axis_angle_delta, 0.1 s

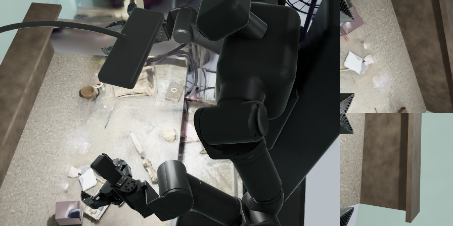R 554 -222 227, 92 24 -30, 26 -97 2, 108. L 353 309 214, 75 -29 -60, -34 -94 3, 108. Camera 25 648 1174, 15 -54 -83, -96 -28 1

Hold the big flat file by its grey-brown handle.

right position: -3.0 -0.3 -1.1; rotation: -0.37 0.30 0.88 7.3
left position: -1.8 -1.1 -0.9; rotation: 0.12 0.01 -0.99 2.4
